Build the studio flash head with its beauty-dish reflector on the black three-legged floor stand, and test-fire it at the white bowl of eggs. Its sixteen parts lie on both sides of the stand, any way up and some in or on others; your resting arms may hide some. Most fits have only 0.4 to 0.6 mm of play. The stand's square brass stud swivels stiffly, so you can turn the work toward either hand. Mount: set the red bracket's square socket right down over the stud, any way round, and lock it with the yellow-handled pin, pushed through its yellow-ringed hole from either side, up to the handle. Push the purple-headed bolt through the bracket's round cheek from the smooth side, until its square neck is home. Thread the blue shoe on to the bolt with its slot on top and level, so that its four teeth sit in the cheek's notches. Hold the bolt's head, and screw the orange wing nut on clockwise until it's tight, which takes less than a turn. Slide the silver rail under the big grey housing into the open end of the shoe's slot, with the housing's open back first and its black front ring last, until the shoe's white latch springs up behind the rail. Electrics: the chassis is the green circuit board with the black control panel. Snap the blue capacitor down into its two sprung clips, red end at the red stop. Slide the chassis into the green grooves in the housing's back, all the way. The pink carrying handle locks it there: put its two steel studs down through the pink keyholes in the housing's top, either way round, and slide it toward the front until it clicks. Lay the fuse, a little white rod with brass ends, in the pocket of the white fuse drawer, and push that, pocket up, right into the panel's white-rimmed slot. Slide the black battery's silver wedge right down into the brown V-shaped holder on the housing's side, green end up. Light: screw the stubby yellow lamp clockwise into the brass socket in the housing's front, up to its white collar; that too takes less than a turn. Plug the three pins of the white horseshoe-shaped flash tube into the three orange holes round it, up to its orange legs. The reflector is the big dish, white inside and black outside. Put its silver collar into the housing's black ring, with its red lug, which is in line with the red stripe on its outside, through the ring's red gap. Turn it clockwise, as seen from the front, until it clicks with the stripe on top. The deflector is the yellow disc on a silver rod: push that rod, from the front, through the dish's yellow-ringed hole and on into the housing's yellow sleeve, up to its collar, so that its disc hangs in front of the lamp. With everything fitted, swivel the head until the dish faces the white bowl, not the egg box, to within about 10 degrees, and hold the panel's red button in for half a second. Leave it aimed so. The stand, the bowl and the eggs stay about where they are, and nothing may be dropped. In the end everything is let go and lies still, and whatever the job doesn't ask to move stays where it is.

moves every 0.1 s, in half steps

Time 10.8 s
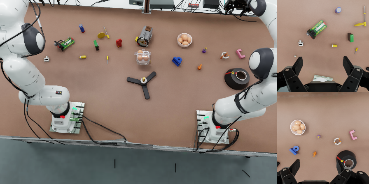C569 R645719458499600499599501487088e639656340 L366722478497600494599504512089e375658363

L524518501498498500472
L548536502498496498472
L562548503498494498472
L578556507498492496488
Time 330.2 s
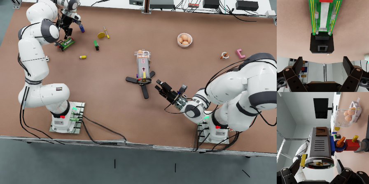C569 R528769368426499568499600500088e617656320 L350798475453568445575499434088e369703407

L485514485500516504500
L485514485500510502500
L485516485500506500500
L485518483
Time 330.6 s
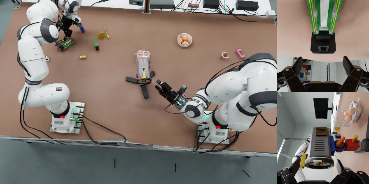C569 R528769368426499568499600500088e617656320 L349799474449567446573500431088e369701406

L487518485
L492516488
L494512490
L496510492
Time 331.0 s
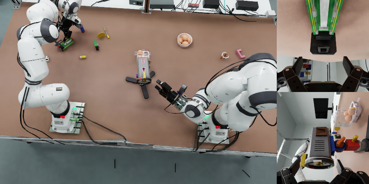C569 R528769368426499568499600500088e617656320 L348800473448566446572500431088e369700406

L496508494
L496508494
L496508492
L496504494
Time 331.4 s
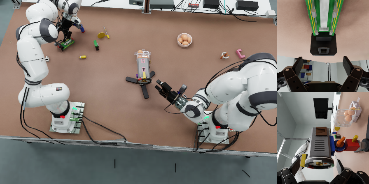C569 R528769368426499568499600500088e617656320 L347801473448567447572500430088e368699405

L498502496
hold
L506500502
L506502502
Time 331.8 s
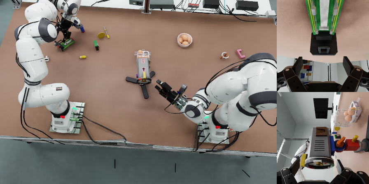C569 R528769368426499568499600500088e617656320 L347801472448567447571500430088e367698405

L506502502
hold
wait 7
L492514492
L483524485
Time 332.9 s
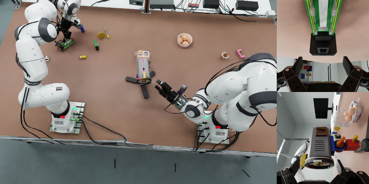C569 R528769368426499568499600500088e617656320 L347801472449568447571500430088e367698405

L475536475
L471544471
L471542471
L473536475
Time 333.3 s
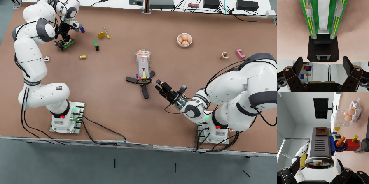C569 R528769368426499568499600500088e617656320 L343807468449567447572499430088e365698404

L477526479
L485516487
L488510488
L488508490
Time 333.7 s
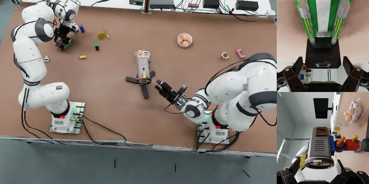C569 R528769368426499568499600500088e617656320 L342810466449567446572499430088e363698404

L486508489
L484510489
L481510487
L484508489
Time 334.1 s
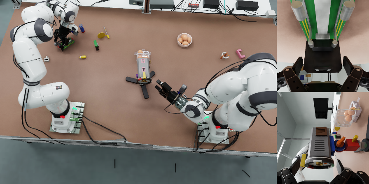C569 R528769368426499568499600500088e617656320 L341812465449568446572498430088e362698404

L486502491
L488498494
L490496496
L492494498
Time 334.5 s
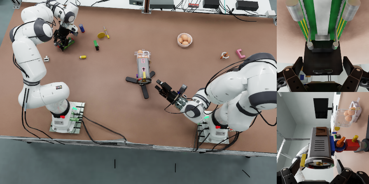C569 R528769368426499568499600500088e617656320 L340813464450568446572498430088e362698404

L492494498
L492494498
L496494498
L500494498
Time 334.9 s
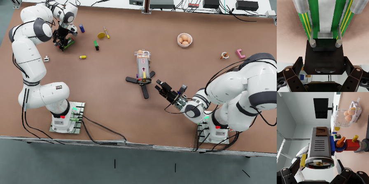C569 R528769368426499568499600500088e617656320 L338812464449568447572500430088e362697403

L504496498
L504498500
L504500500
L504502502
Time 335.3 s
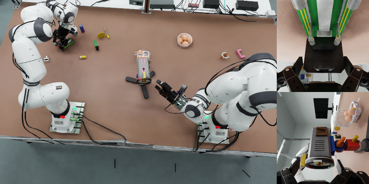C569 R528769368426499568499600500088e617656320 L339812464448567448571500430088e362696403

hold
L502502500500498498460
L500502500500498498460
L502502500500498498460
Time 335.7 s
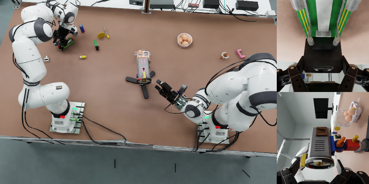C569 R528769368426499568499600500088e617656320 L339812464448567448571500430078e362696403

L502502500500498498460
L502502500500498498460
L502502500500498498460
hold
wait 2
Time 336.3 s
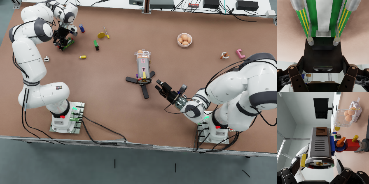C569 R528769368426499568499600500088e617656320 L339812464448567447571500430078e362696403

hold
hold
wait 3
L502480502
L500460502
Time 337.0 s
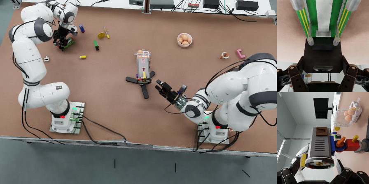C569 R528769368426499568499600500088e617656320 L339812464449568447572500431078e362696403

L504440502506492498490
L508422500514484497490
L522418499520472499490
L536422499526464499490
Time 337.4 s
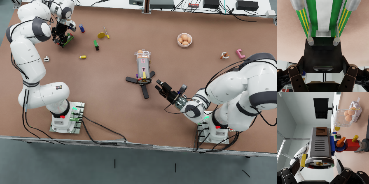C569 R528769368426499568499600500088e617656320 L342804466456573448579503438078e362692400

L558434496526458499490
L576446495526458499490
L562464493520470501490
L566470495516472501490
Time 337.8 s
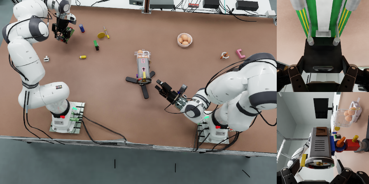C569 R528769368426499568499600500088e617656320 L352797467468580449590508456078e363686397

L572474495516472501490
L574476499516470499490
L582474501514472499490
L586472500514472501490
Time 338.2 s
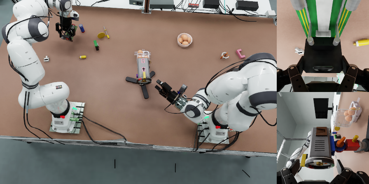C569 R528769368426499568499600500088e617656320 L363795469478585451596508472078e364684396

L592472502512472502490
L568478499510480502490
L570480501508480502490
L574482503508478502490
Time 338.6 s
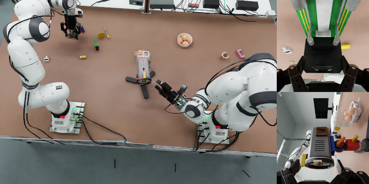C569 R528769368426499568499600500088e617656320 L376792470486587453599508485078e366683395

L584482505510474502490
L568482503508480502490
L572482505506482502490
L576480505506480500490
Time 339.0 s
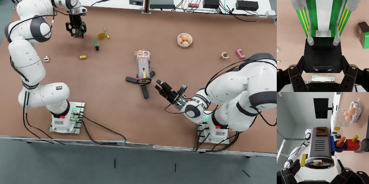C569 R528769368426499568499600500088e617656320 L387791471493589455600507497078e369682395

L586482508508476500490
L568484507506482500490
L572484509506482502490
L576484509504480500490
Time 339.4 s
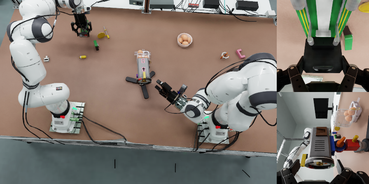C569 R528769368426499568499600500088e617656320 L399790473499590457600505509078e371682395

L589484512506476500490
L572488509504482500490
L575490511504482500490
L581492511504480498490
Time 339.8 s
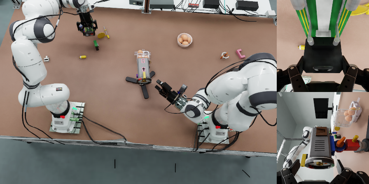C569 R528769368426499568499600500088e617656320 L411789474505591460598503519078e374682395

L591494514504476498490
L575496511502482498490
L577498513502482498490
L583500515502480496490
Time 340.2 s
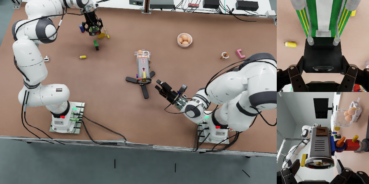C569 R528769368426499568499600500088e617656320 L422788475511592463595500530078e376682395

L595502518502476496490
L579504515500482496490
L583508515500482496490
L589508516498480496490
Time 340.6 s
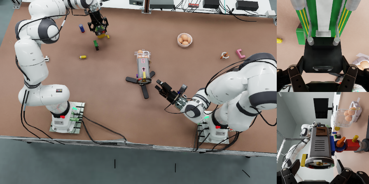C569 R528769368426499568499600500088e617656320 L434787477518592465592498540078e379683396

L599508520500476494490
L581508517500482496490
L585510517498482494490
L589510516498480494490
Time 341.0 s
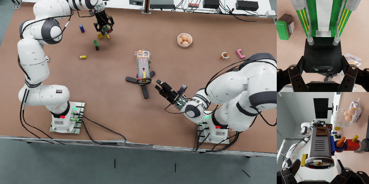C569 R528769368426499568499600500088e617656320 L446788478524592468587495549078e382685397

L599510520498476492490
L581510517498482494490
L585510517498482494490
L591510516498480494490
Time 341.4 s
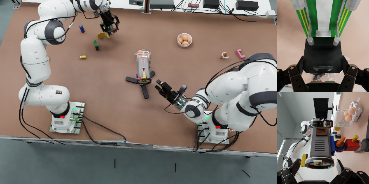C569 R528769368426499568499600500088e617656320 L457788480530591470581492559078e385688399

L601510520498476492490
L585510515498482494490
L587514514496480494490
L591514516494478492490
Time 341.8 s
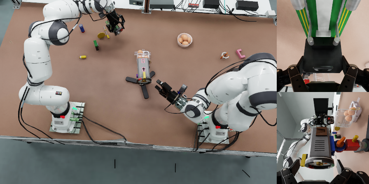C569 R528769368426499568499600500088e617656320 L469789482536589473573490567078e389691400

L601516520494474490490
L583514517496480492490
L587518516496480492490
L591518516494476490490
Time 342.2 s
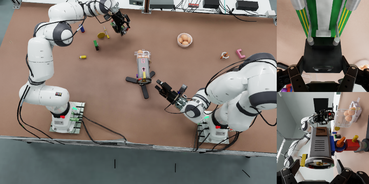C569 R528769368426499568499600500088e617656320 L481790484543587476564489576078e393695401

L601518518494472490490
L583518515494480492490
L587522512494478490490
L591522516492474488490
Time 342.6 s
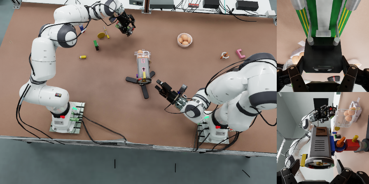C569 R528769368426499568499600500088e617656320 L493792485550584480554488584078e397699403

L595524518491470486490
L603530518489468484490
L607536516487464485490
L589532512487470487490
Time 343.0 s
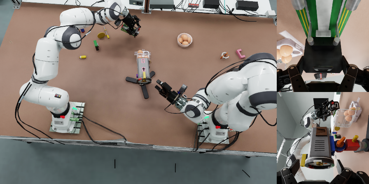C569 R528769368426499568499600500088e617656320 L505795488559580485537489592078e401704403

L583536513485468485490
L579536513483466481490
L559528512487474485490
L548530508487476485490
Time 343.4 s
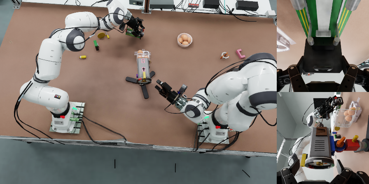C569 R528769368426499568499600500088e617656320 L514800489566574490522493597078e405710404

L542530504487476485490
L536530505487476485490
L530536499487480487490
L522538493490488490490
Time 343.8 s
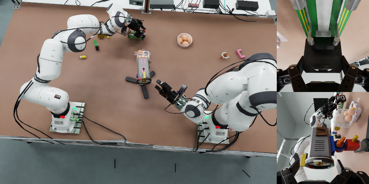C569 R528769368426499568499600500088e617656320 L518804491572570495510498600078e405714405

L516534491494494492490
L512528494496498494490
L512518494
L512516496
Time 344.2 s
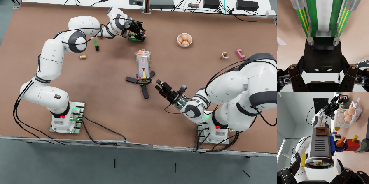C569 R528769368426499568499600500088e617656320 L518809490572569495507500600078e405716406

L514516495
L514518497
L514516497
L516512497
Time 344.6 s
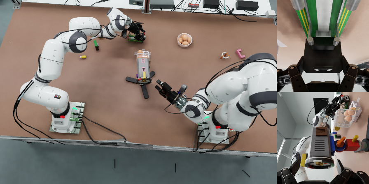C569 R528769368426499568499600500088e617656320 L517811490572569495506501600078e406717406

L516506497
L516502497
L516502497
L516502497
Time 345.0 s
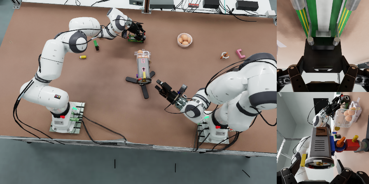C569 R528769368426499568499600500088e617656320 L518811490573569495507500600078e406718406

L514502497
L508504500
L504502502
hold
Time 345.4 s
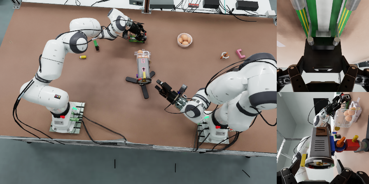C569 R528769368426499568499600500088e617656320 L520811490574567495507500600078e406720406

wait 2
L498500496
L498500496
L498500496
L498500496
L498500496
L498500496
L498500496
L498500496
L498500496
L498500496
L498500496
L498500496
L498500496
L498500496
L498500496500500502514
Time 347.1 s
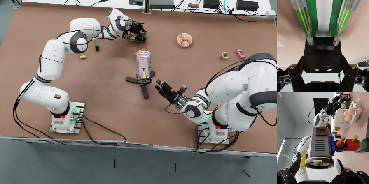C569 R528769368426499568499600500088e617656320 L520811490574567495507500600078e406720406

L498500496500500502510
L498500496500500502510
L498500496500500502509
hold
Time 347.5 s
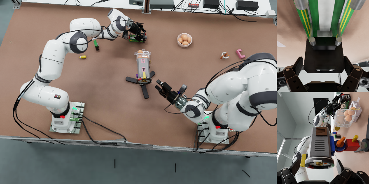C569 R528769368426499568499600500088e617656320 L520811490574567494508500600088e406720406

L496498502
L496498502
L496500504
L496502502
